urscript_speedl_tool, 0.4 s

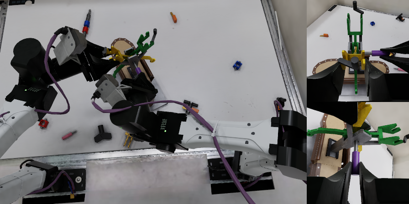R -48 597 288, -25 21 95, 63 -70 32, 14. L -120 555 330, 90 6 44, 44 1 -90, 35. Camera 804, -1 94 33, 100 1 0

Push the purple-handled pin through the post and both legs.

speedl(in_tool([-0.001, -0.002, 0.002, 0.00, 0.00, 0.00]), a=5) # right
rq_move(255) # right
speedl(in_tool([0.000, 0.000, 0.000, 0.00, 0.00, 0.00]), a=5) # left
rq_move(255) # left
